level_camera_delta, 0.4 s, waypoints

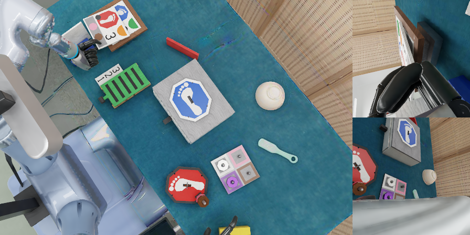R 132 932 -159, 12 55 83, 57 -72 40, 106, tips -30 63 143, -38 154 146, -39 76 93, -50 75 74, -64 75 60. L -291 1121 477, 52 32 79, -28 94 -19, 12, tips 9 97 115, 33 105 145, 30 71 85, 43 79 70, 57 75 56. Camera 1217, 0 99 17, 100 0 0

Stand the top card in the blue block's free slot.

L502479502503501504488t499501498i500497499
